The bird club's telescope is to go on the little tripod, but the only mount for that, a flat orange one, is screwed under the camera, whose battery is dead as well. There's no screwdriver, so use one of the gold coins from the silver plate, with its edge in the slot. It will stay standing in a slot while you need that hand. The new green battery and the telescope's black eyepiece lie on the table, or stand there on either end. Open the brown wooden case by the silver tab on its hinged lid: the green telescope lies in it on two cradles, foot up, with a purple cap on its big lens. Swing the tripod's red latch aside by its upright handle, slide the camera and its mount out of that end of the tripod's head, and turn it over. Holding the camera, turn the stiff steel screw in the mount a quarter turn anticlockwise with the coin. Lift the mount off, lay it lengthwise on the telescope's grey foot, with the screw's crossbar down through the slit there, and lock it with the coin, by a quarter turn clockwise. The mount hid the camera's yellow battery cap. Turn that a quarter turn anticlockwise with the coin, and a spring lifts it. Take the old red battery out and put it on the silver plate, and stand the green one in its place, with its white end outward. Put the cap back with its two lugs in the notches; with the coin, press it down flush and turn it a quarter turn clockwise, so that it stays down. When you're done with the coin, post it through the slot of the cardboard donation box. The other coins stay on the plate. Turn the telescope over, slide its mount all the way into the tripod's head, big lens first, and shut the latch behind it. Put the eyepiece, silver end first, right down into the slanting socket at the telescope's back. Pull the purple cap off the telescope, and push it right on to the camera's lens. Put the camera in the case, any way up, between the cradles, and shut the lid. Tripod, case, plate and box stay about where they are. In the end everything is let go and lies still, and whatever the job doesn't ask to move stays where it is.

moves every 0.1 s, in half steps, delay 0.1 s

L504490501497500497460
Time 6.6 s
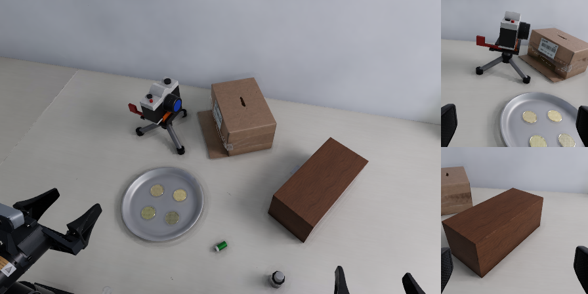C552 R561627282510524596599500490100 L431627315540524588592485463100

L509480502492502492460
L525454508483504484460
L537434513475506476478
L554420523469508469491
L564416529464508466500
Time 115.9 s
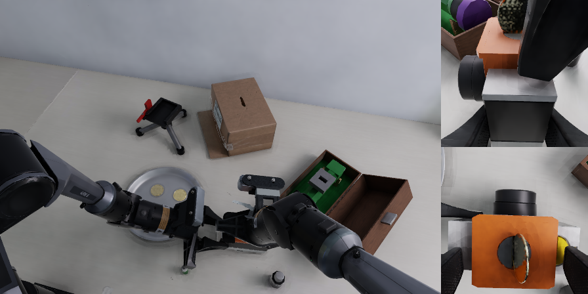C552 R514650308484594529598517498082 L504660311587549495496498400042

R498500507524514504500
R498496507514508505500
R499496504507504502500
R501496502
R501496502
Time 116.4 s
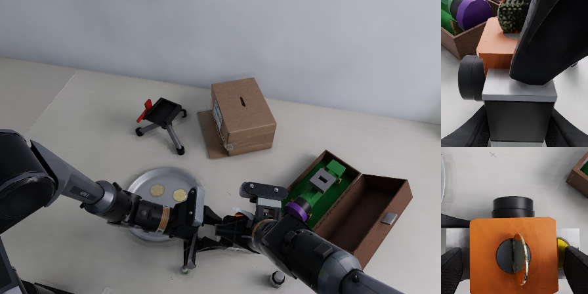C552 R514651309486590541598518494082 L504660311587549495496498400042

R501496502502502501495
R501496502502502501495
R501496502502502501490
R501496502502502501490
R501496502502502501490
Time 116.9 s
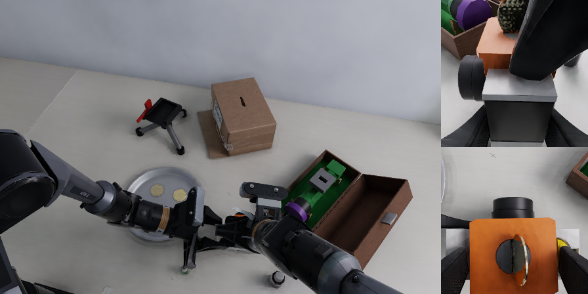C552 R514651309486590541598518494069 L504660311587549495496498400042

R501496502502500501490
R500496500501500502490
R500496500501500502495
R498496501501502502495
R498496501502500501495
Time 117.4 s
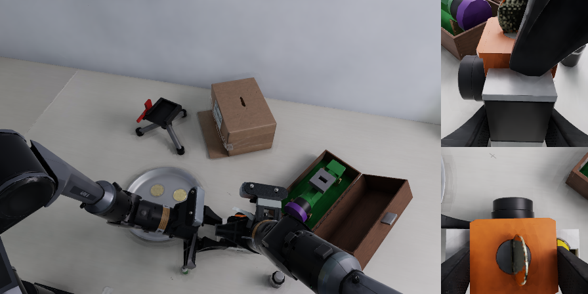C552 R514651309486590541598518494066 L504660311587549495496498400042

R498496501501500502505
R500496500
R500496500
R498496501
R498496501
R498496501
R498496501
R498496501
R500496500
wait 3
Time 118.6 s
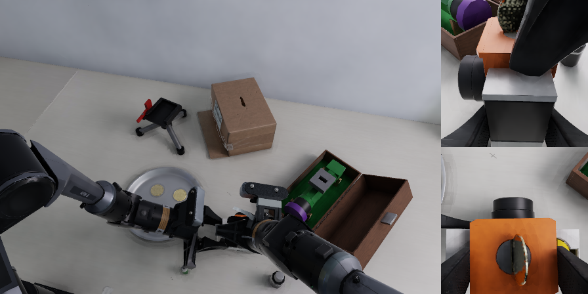C552 R514651309486590541598519494066 L504660311587549495496498400042

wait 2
R502496501
R505494503502502499500
R505490503
R504486501
R506484500
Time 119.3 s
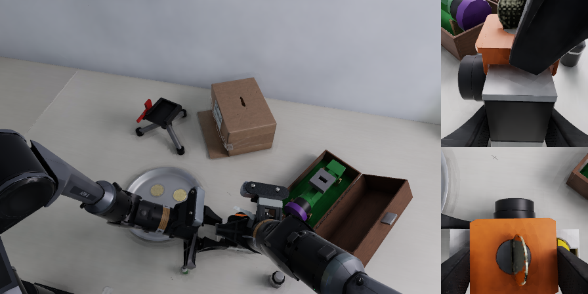C552 R514649309485589542598520494066 L504660311587549495496498400042

R506482500
R505484503
R503484505
R503482505
R503484505
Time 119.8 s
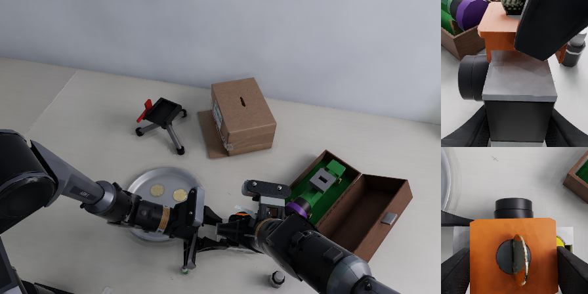C552 R515647308485590542598519494066 L504660311587549495496498400042

R506486507
R504490507
R504494507
R504496507
R504496507
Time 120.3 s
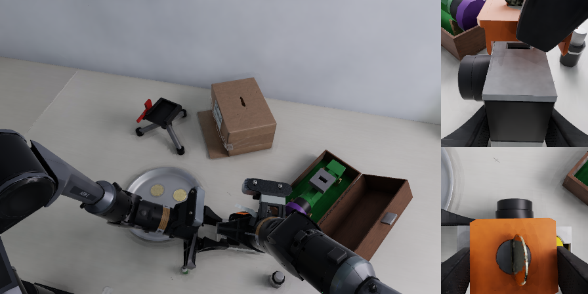C552 R515645308485590542598519494066 L504660311587549495496498400042

R504494507
R504496507
R503496505
R503496505
R503496505
R503498505
R503496505
R502496506
R503498505
R503496505
R503496505
R502498506
R502498506
R502496506
R502496506
R503498505
R503498505
R503498505
R503498505
R502498506
R501498504
R501498504
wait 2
R513496509499498498500
R523492515499492498500
R544484525501480496500
R560476532502470493500
R548480524504474493500
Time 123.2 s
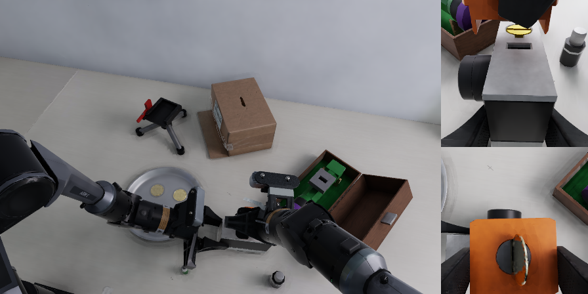C552 R520644311484590541598518500066 L504660311587549495496498400042

R548478526504472493500
R556476531504470493500
R553478529502472493500
R554480531502468493500
R560484532502466491500
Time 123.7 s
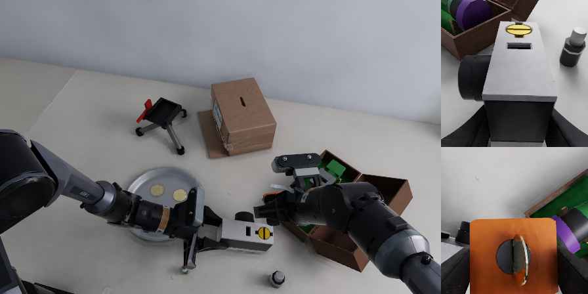C552 R532639317480589540597513520066 L504660311587549495496498400042

R553490527500470494500
R556496531500468494500
R561502533500466494500
R553506529500470494500
R556510531502468493500
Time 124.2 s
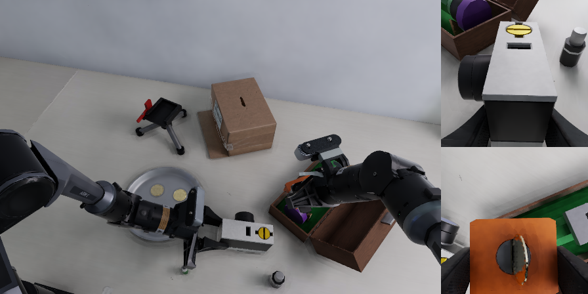C552 R545636324475590537591508540066 L504660311587549495496498400042

R558512532500468494500
R553512529500470494500
R548510524500474494500
R539510521499478496500
R532510518499480498500
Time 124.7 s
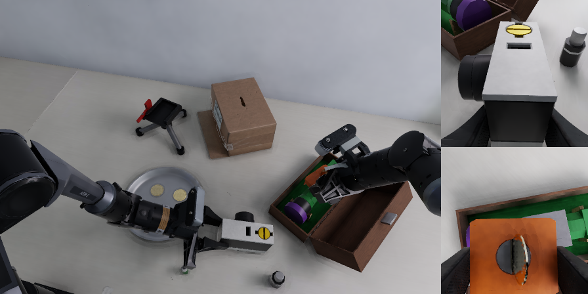C552 R557638330473590533582503558066 L504660311587549495496498400042

R526510514498484499500
R520508511498486501500
R515506508498490501500
R512506505498492501500
R510506506498492501500
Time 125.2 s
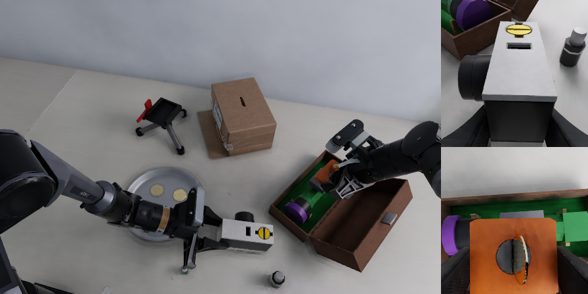C552 R563639333472591531575501566066 L504660311587549495496498400042

R512508507498492501500
R514508507498492501500
R509506504
R502506501
R498504501
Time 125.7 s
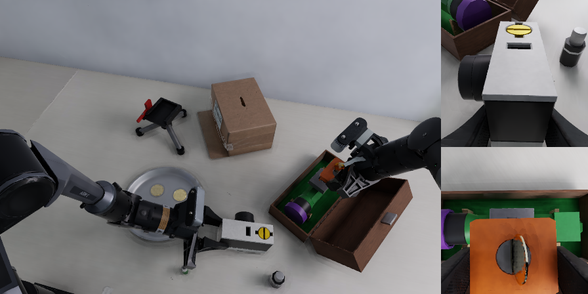C552 R566639335472591530572499569066 L504660311587549495496498400042

R498504499
R498506499
R498506499
R498506499
R498506499
R498506499
R498504499
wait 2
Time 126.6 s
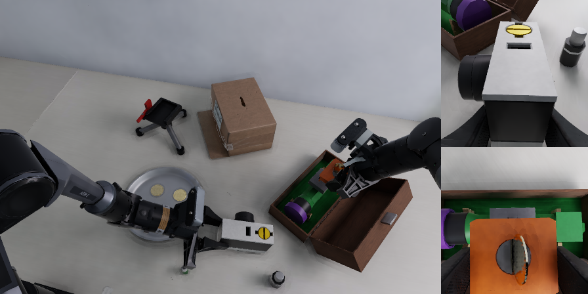C552 R566640334471591529572501570066 L504660311587549495496498400042

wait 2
R495502503
R491504506
R483510515
R479512520
R480510518
R484510517
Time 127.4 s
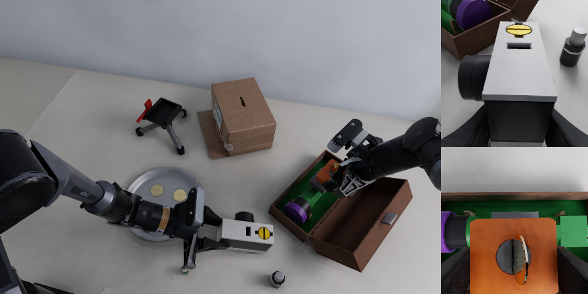C552 R564641335470591528571502570066 L504660311587549495496498400042

R488508518
R486510518
R488506516
R491508513
R493512512
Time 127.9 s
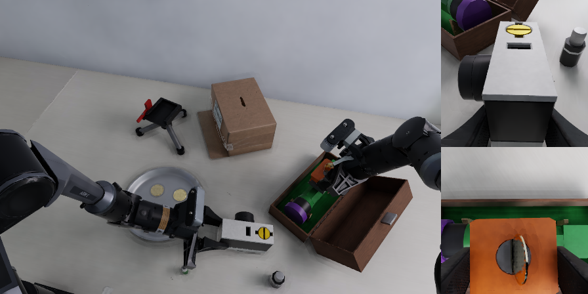C552 R562644337470591527571502570066 L504660311587549495496498400042

R494510510
R494508508
R493508504
R493508504
R494508502
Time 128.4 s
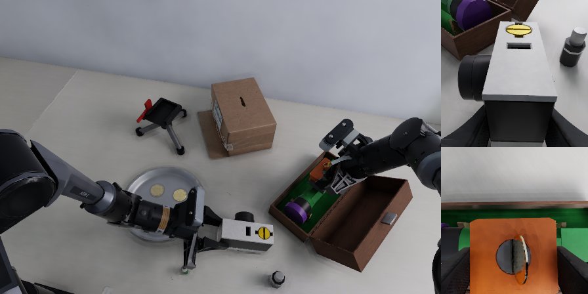C552 R562645339470591529572502570066 L504660311587549495496498400042

R494506502
R494506502
R494504502
R494504502
R494504502
R494504502
R494504502
R494504500
R496502499
hold
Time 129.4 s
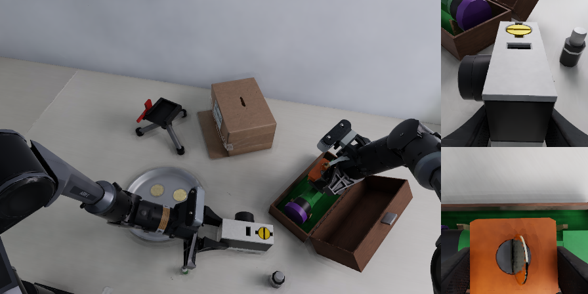C552 R561645339470591529572501570066 L504660311587549495496498400042

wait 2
R501502502
R502504501
R504506501
R506508500
R506510500
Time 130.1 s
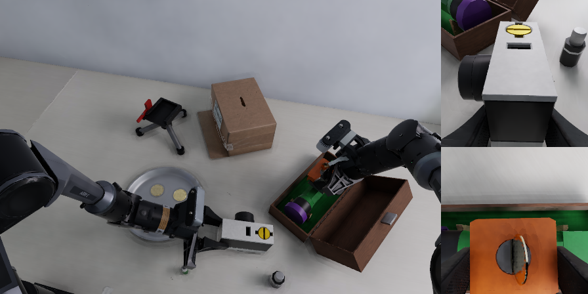C552 R561646339470591529572501570066 L504660311587549495496498400042

R504510501
R502512501
R502512499
R504514499
R502516499
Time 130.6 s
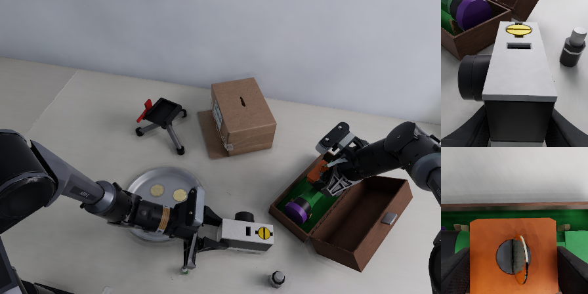C552 R561648339470591529572501569066 L504660311587549495496498400042

R502518501
R502520501
R502518501
R502520501
R500500500
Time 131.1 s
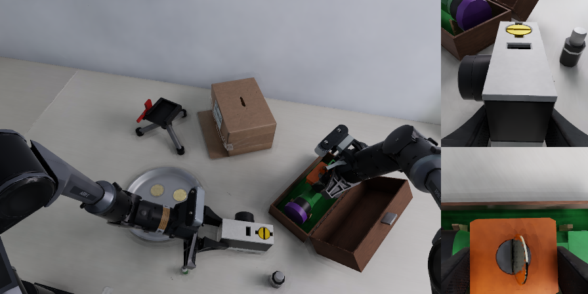C552 R561649339470591529572501570066 L504660311587549495496498400042

hold
hold
hold
R502502499500500500514
R502502499500500500512
R500502500500500500507
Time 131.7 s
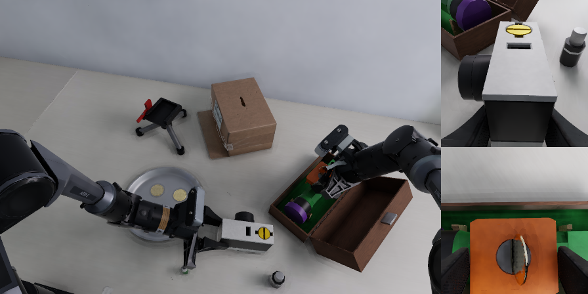C552 R561649339470591529572501570074 L504660311587549495496498400042

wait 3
R501498498
R501492498
R501480498
R501468498
R502466499
R503468497
R505478495
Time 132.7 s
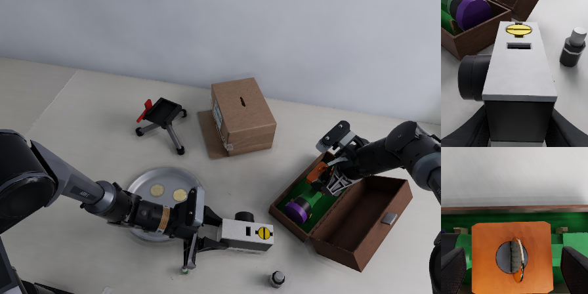C552 R561646340470590530572501569078 L504660311587549495496498400042

R505486495
R505488495
R505490497
R505490497
R505490497
R505490497
R505490497
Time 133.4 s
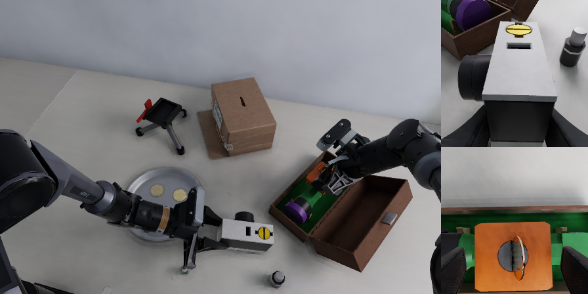C552 R561645339470591530572501569078 L504660311587549495496498400042

R506492498
R504496499
hold
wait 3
R504498499498498501500
R501500498
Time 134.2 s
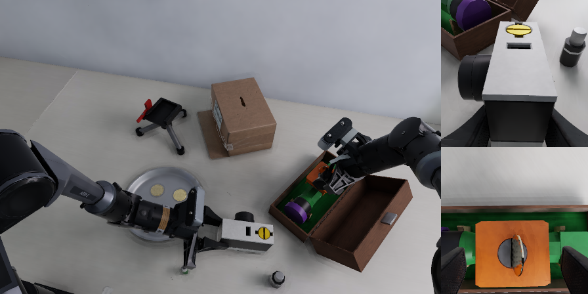C552 R562644339470591530572501570078 L504660311587549495496498400042

hold
R499504498500498500460
R500504500500498500460
R500504500500500500460
R500504500500500500460
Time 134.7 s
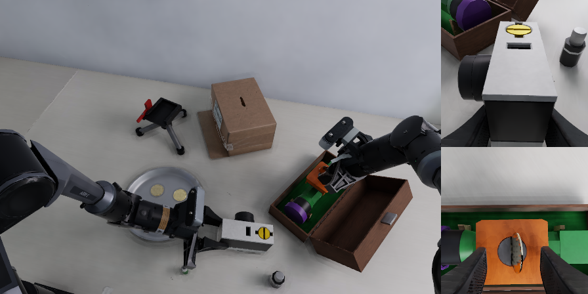C552 R562643339470591529572501570037 L504660311587549495496498400042

R500504500500500500470
R499504498500498500488
hold
R499504498
hold
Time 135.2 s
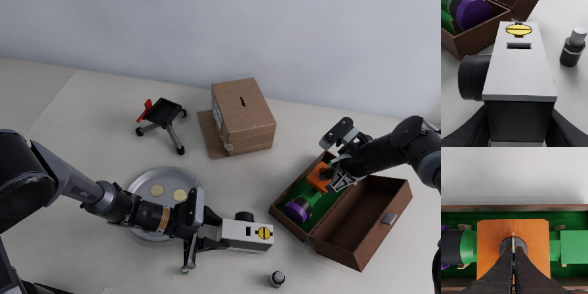C552 R562643339470591529571502570001 L504660311587549495496498400042

hold
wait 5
R499504498
R499506498
R500508500
R500512500
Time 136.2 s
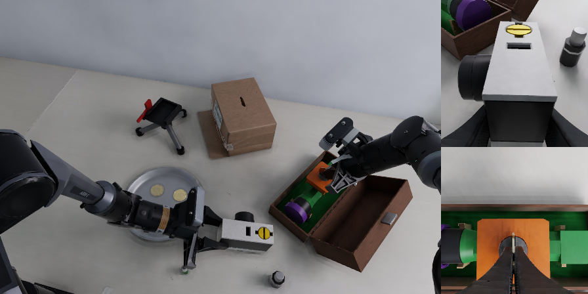C552 R562644339469591529571501571001 L504660311587549495496498400042

R500516500
R500518500
R500500500
hold
hold
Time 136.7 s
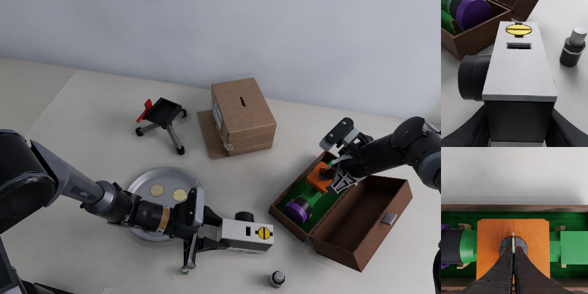C552 R562644339469590529571501571001 L504660311587549495496498400042

hold
R499502502500504500500
R496502501500508500500
R496500501500520500500
R496502499500530500500
R498502501502540499500
R496500501502546499500
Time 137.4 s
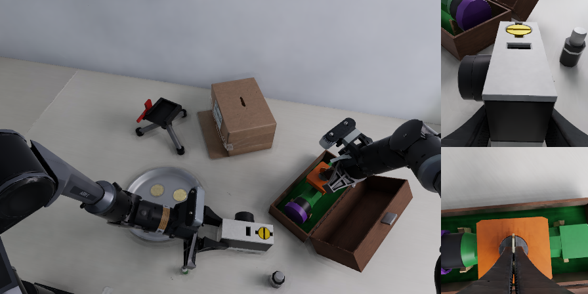C552 R562644339472591532578502562001 L504660311587549495496498400042

R498502501500550500500
R499502502500550500500
R497500503500550500500
R499500502502550501500
R498502501502550501500
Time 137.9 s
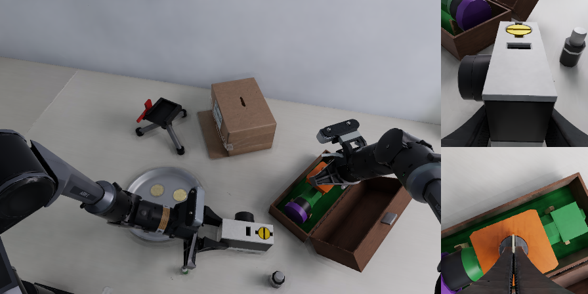C552 R561644339485591539594502533001 L504660311587549495496498400042

R498502501502550501500
R499502502502550499500
R499502502502550499500
R501502502502550499500
R500502500502550501500
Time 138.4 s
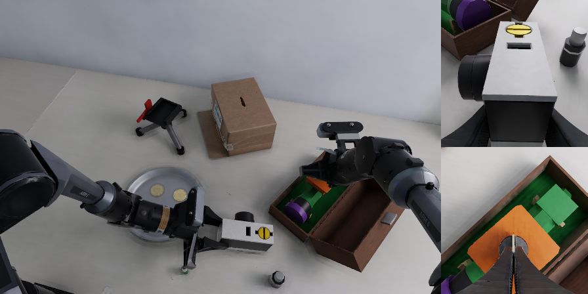C552 R560644339500591541600501499001 L504660311587549495496498400042

R498502501502550501500
R498502501502550501500
R498502501501550502500
R500502500500550500500
R500502500500550500500
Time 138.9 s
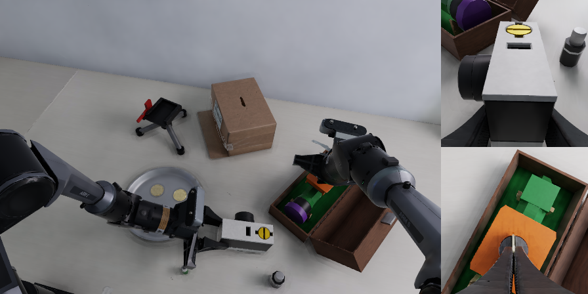C552 R559644340514591540594501465001 L504660311587549495496498400042

R500502500500550500500
R500502500500550500500
R500502500498550501500
R502502499498548501500
R502502499500546500500
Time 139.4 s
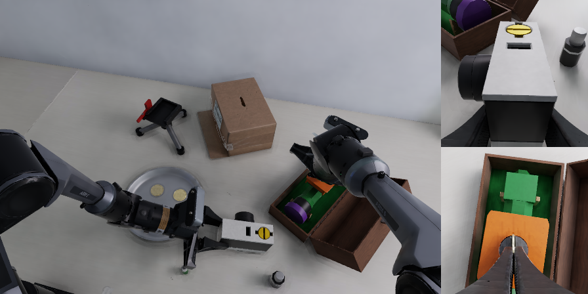C552 R559644341527591533577501436001 L504660311587549495496498400042

R502502499500536500500
R500502500499526498500
R500502500499514498500
R500502500499506498500
R502502501
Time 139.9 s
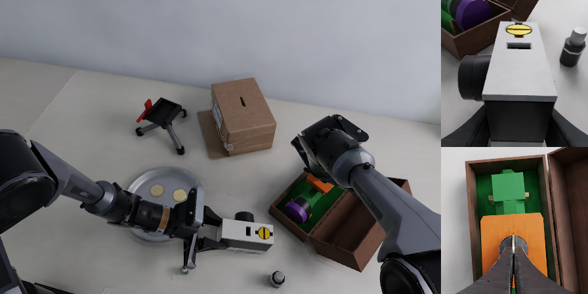C552 R559644342532591527563500423001 L504660311587549495496498400042

R504502501499500498500
R504502501499494498500
R504500501499488498500
R504494499499486498500
R503488497499486498500
R494476493500490500500
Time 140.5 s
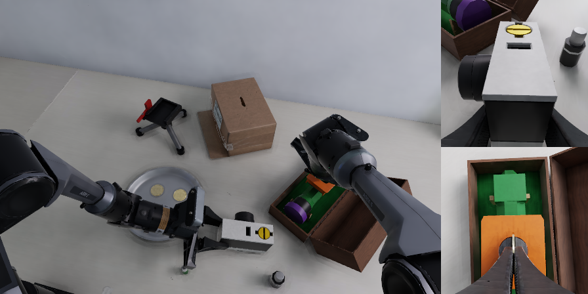C552 R559643341532591528567499426001 L504660311587549495496498400042

R487468489
R486470487
R484472488
R486480493
R489486497
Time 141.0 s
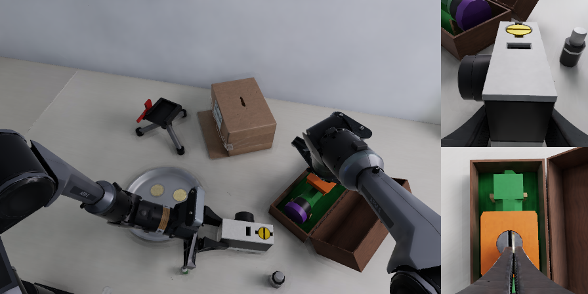C552 R559639339531591528568499427001 L504660311587549495496498400042

R492488500
R492490502
R492490502
R492490502
R492490502
R492490500
R494492500
R496494501
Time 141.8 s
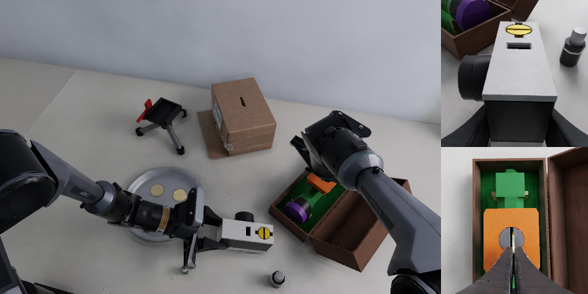C552 R558638339531591529569500427001 L504660311587549495496498400042

R498496501
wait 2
R492492492499494502500
R484488486499490504500
R466480468494480508500
R454478452490472511500
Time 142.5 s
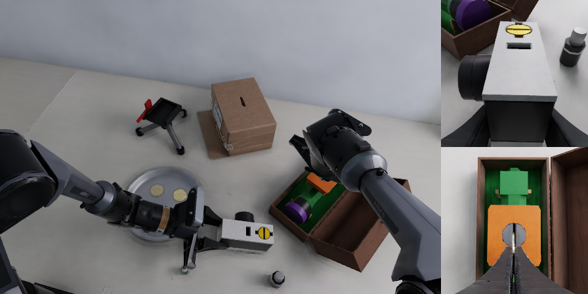C552 R556636338528591530571501430001 L504660311587549495496498400042

R444486438485462514500
R438496432484458517500
R435508428484458517500
R435514428484458517500
R436516430484458517500
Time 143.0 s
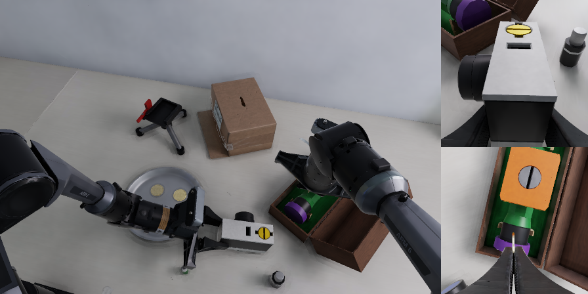C552 R545633326511596527586505450001 L504660311587549495496498400042

R436516430484456517500
R436522430484456517500
R441524435486460516500
R456522452489472511500
R465524462492478510500
